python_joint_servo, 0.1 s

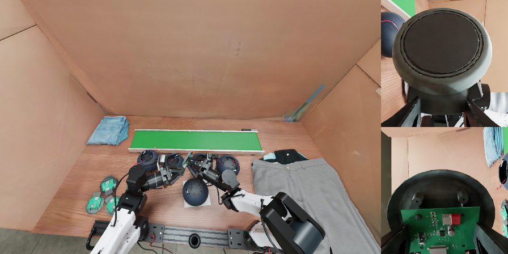R joints 38 83 20 71 -25 97, 253 41 243, 44 89 12, 0 13 -99, 56. L joints -9 39 19 10 55 -76, 208 73 246, 42 -90 -10, -6 -14 99, 38. Camera -46 13 850, 64 5 -76, 6 -100 -1
right.servo_j([0.671, 1.457, 0.353, 1.237, -0.435, 1.696])
right.gripper.move(0.056)
left.servo_j([-0.153, 0.683, 0.330, 0.181, 0.961, -1.322])
left.gripper.move(0.038)

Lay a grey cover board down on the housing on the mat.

right.servo_j([0.671, 1.457, 0.353, 1.237, -0.434, 1.696])
right.gripper.move(0.071)
left.servo_j([-0.154, 0.683, 0.331, 0.179, 0.957, -1.335])
left.gripper.move(0.023)
